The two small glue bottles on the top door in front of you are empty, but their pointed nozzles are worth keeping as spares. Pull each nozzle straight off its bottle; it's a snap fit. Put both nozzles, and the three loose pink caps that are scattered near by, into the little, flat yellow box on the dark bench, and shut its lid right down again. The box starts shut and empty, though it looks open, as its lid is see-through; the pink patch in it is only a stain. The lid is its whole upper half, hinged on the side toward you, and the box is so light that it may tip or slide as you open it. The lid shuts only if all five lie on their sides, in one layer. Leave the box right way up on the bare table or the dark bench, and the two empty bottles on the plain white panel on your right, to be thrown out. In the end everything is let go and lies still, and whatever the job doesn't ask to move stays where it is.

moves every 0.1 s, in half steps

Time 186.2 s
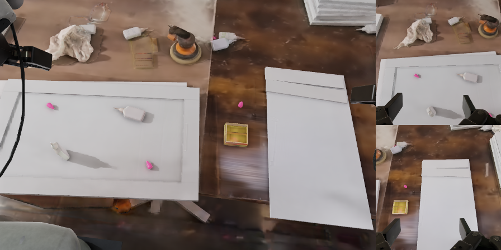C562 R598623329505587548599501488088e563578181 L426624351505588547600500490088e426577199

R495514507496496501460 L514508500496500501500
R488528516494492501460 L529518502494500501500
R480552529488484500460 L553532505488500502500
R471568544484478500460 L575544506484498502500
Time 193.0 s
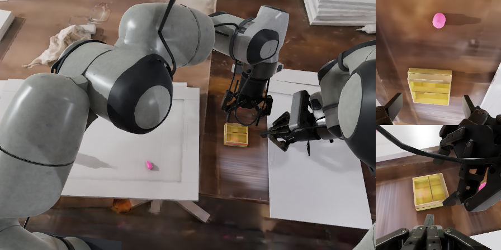C562 R569709352437575520531500595000e569561286 L553710361491588454599505490088e474602323

hold
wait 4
L496502502
L493506507
L491508511
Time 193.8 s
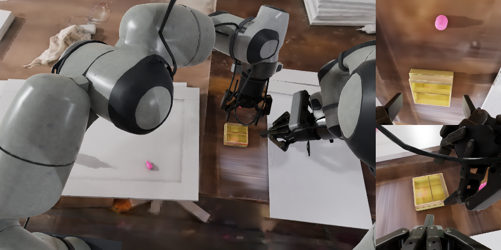C562 R569709352437575520531500595000e569561286 L553711361490588454599506490088e475602323

L491508511
L495506509
L499504506
hold
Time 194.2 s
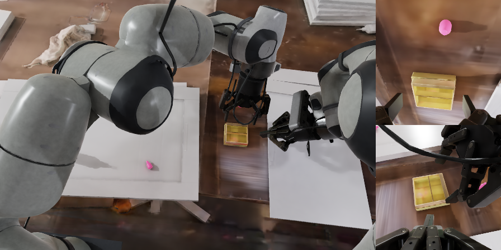C562 R569709352437575520531500595000e569561286 L552712362490588454599507491088e475603324

hold
R486508502 L498512502
R472516504 L498522502
R466534502 L498534500
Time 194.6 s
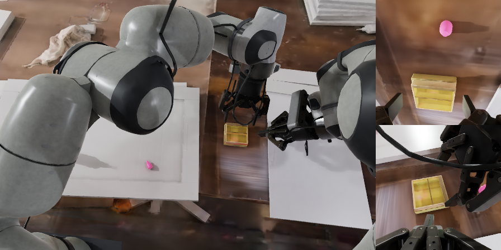C562 R567709353436574521532500595000e569561286 L552712362490588454599507491088e475603324

R468550500 L498540502
R481556496 L501538504
R496554497 L503532508
R504540501 L505524507501502494500
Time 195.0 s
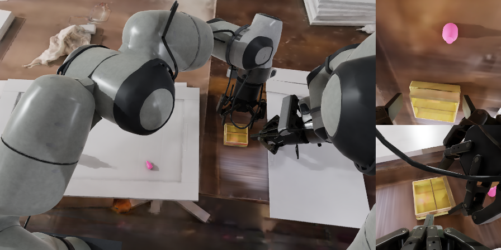C562 R563715352436574521531501595000e567564289 L550718361489587453599508491088e475606325

R507524505 L507518509501502494500
R507514507 L507516507501504494500
R505508507 L507516507501504494500
R505510505 L507514507501504494500
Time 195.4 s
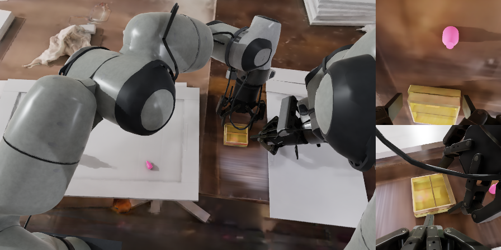C562 R563716352436574520531501595000e566565291 L550720362489587452599508491088e475607325

R504512503 L507512507501504494500
R504514503 L507508507503504494500
R504516501 L507506507503504494500
R502516504 L507504507503504496500
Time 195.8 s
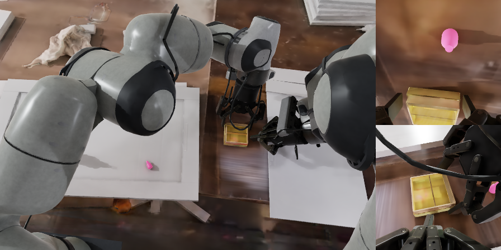C562 R563717352436574521531500595000e566566291 L551720362490587453599507491088e475608325

R502516504e510508513 L505504505501504496500
R502514504e510508513 L502504504501504496495
R504514503 L502504504502502498495
R503510506 L502502502500502498491
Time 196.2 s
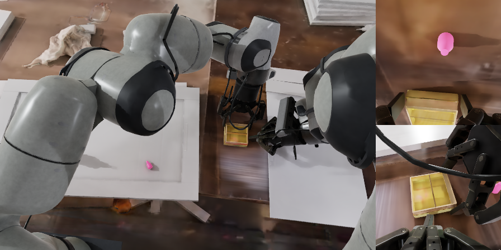C562 R562718352436574520531501595000e566566292 L551721363490588453599505490083e475608325

R497510506 L500502498500500500495
R487510510 L500500498500500500481
R481510512 L500500498500500500485
R481510512 L500500498500500500486
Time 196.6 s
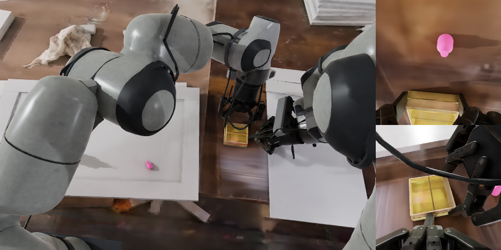C562 R561718353436574521531500595000e566566292 L551721363490588454599505489075e475608325

R477508513 L499502496500500500489
R477506511 L499502496500498500489
R479506509 L501502496500498500489
R479494509 L501502494
R479484509 L501502494
R478474505 L501502494
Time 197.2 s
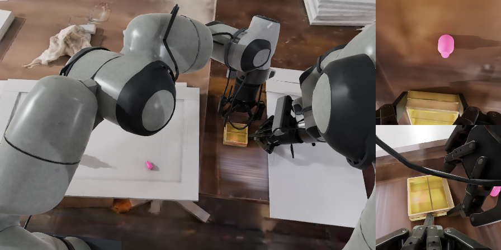C562 R561718354437575521531499595000e566566292 L551721363490588454599505489075e475608325

R478462501 L501502494
R477454493 L501502494
R474446485 L501502494
R472444471 L501502494
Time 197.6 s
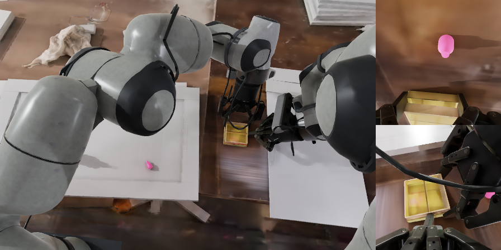C562 R561716355438576523532498595000e566565290 L551721363490588454599505489075e475608325

R471444459497496504500 L501502494
R469448450495496505500 L501502494
R467454444495496505500 L501502494
R476462443495496505500 L501502494
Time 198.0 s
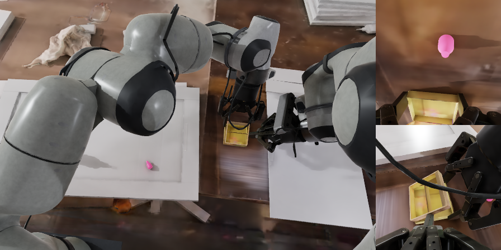C562 R561712352438575523533497595000e568561285 L551721363490588454599505489075e475608325

R484468442495496505500 L501502494
R508472453495494505500 L501502494
R534476463494494503500 L501502494
R537490491496496502500 L501502494
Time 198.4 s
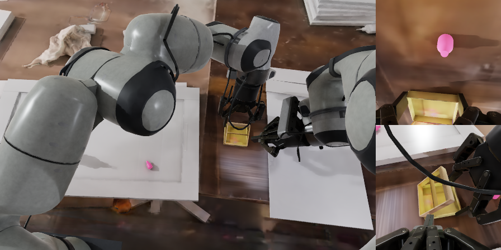C562 R563710348438575522532498595000e570560283 L551721363490588454599505489075e475608325

R530500510 L501502496
R519508522497496504500e514516528 L501502496
R512514519496494502500e510518531 L499502496
R510522517494494501500 L499502496
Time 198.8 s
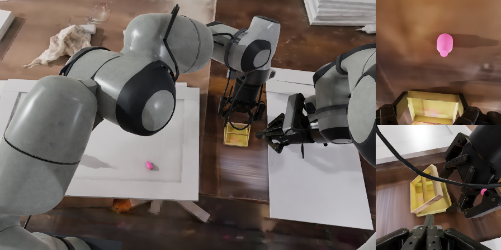C562 R565710352437574524533497594000e571560284 L551721363490588454599505489075e475608325

R508524513494494501500 L499502496
R506522513494494501500 L499502496
R504520514494494501500 L499502496
R504518512494496503500 L499502496
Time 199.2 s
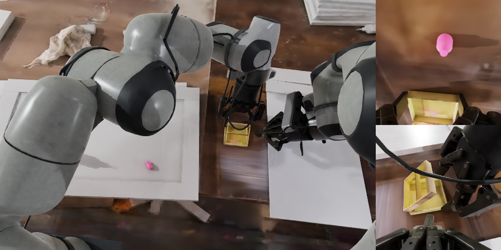C562 R566712354438575523532498595000e570563288 L551721363490588454599505489075e475608325

R506516511494496503500 L499502496
R506516511494498503500 L499502496
R505514509 L499502496
R503510506 L499502496
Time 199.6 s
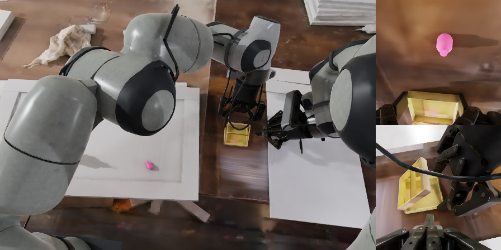C562 R567714356438575522531498595000e570564290 L551721363490588454599505489075e475608325

R501506504 L499502496
L499502496
L499502496
L499502496
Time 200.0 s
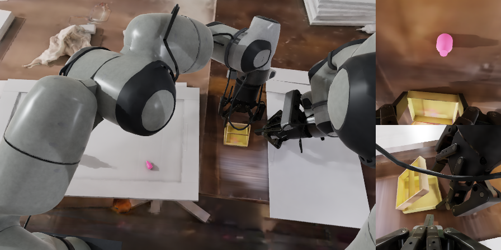C562 R566715357438575522531498595000e570565291 L551721363490588454599505489075e475608325

L499502496
R502502498 L499502496
R501504496 L499502496
R501502496 L499502496
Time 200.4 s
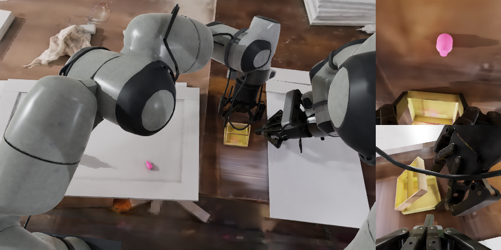C562 R567715357437574521532500595000e570566292 L551721363490588454599505489075e475608325

R501502496 L499502496
L499502496
L499502496
L499502496
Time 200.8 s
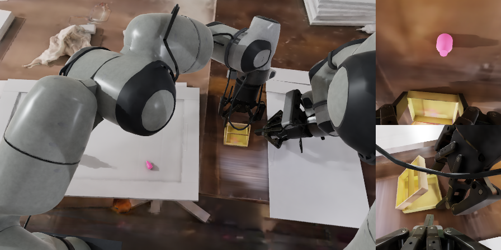C562 R567715357437575520531501595000e570566292 L551721363490588454599505489075e475608325

L499502496
R490498499502502500500 L500500498
R480496501502506500500 L500498500
R470494502502506500500
R462492503502508500500
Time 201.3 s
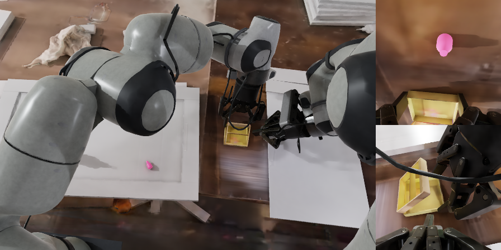C562 R564715356436574519530502595000e570566292 L551721363490588454599505489075e475608325

R462484501502508498500
R462474499504508498500
R464458490506508497500
R467444480506508497500
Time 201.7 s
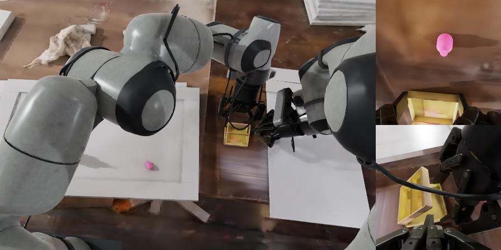C562 R560714357436575518530503595000e569565290 L551721363490588454599505490075e475608325

R471440465506508497500
R474442451506508499500
R476452439504506499500
R479464430504506499500
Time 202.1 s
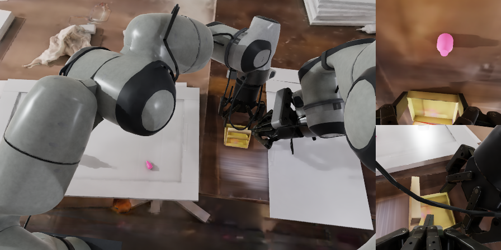C562 R557709353436574520532502595000e570560283 L551721363491588454599505490075e475608325

R481474428
R483480428
R484484440
R486484451506502497500
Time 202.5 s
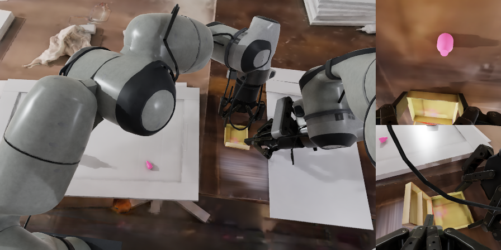C562 R555708345436574519533504594000e571557278 L551721363491588454599505490075e475608325

R490486467508502497500
R493486479508502497500
R494488485508502497500
R494488487508502497500
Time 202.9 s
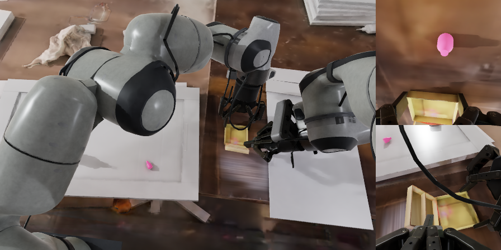C562 R555707343436574519532504594000e572556276 L551721363491588454599505490075e475608325

R509486489508502497500
R523484491508502497500
R538480495506502497500
R548478496
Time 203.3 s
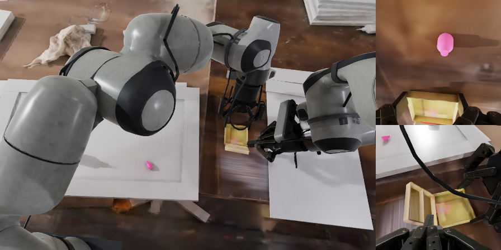C562 R558707343437575521533502594000e573556275 L551721363491588454599505490075e475608325

R548478496
R534480498
R528480498
R522482499
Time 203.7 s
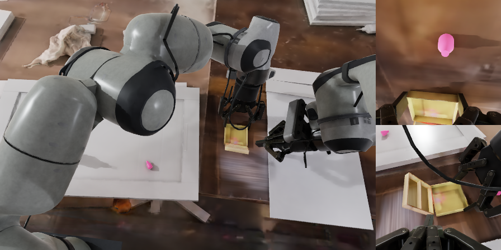C562 R564706343438576521533501594000e574555274 L551721363491588454599505491075e475608325

R520482499
R520482501
R519482504
R519480504
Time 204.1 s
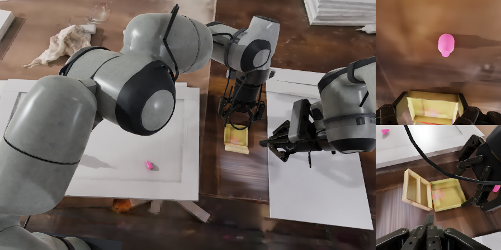C562 R567705342438576521533500594000e575555274 L551721363491588454599505491075e475608325

R519482504
R515482504
R508484503
R504486501
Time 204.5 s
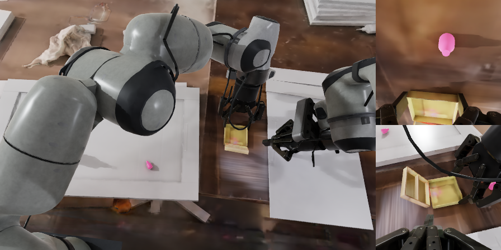C562 R568705343438576521533500594000e576555274 L551721363491588454599505490075e475608325

R502486502
R502486500
R502486500
R502488502
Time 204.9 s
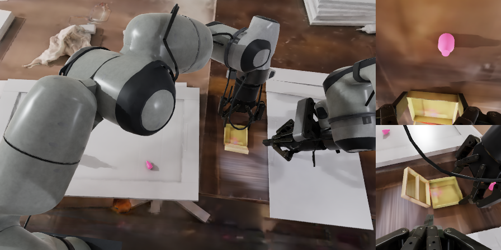C562 R569704343438575521533500595000e576555273 L551721363491588454599505490075e475608325

R502490502
R500492502
hold
hold
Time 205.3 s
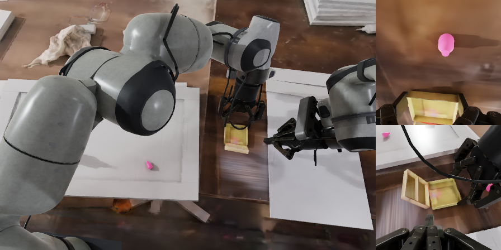C562 R569703343437575522533500594000e577555272 L551721363491588454599505490075e475608325

R498502498
R498504496
R498504496
R498504496
R498504496
R498504496
R498504496
R498504496
R500504498
R500502498
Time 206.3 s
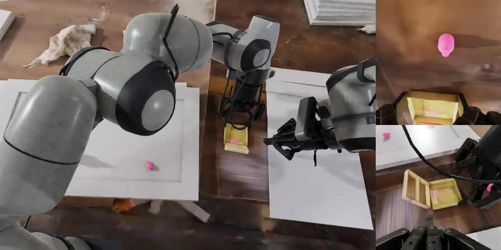C562 R569703343437575522533501594000e577554272 L551721363491588454599505490075e475608325

hold
hold
L500494500500500500514
L500488500500500500513
L498468500500500500513
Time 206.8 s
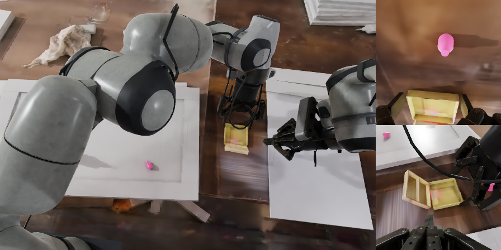C562 R569703343437575522533501594000e577554272 L551720363491588454599505490084e475608325

L496448499
L480428501502494504500
L462410501505488505500
L452414500507486507500
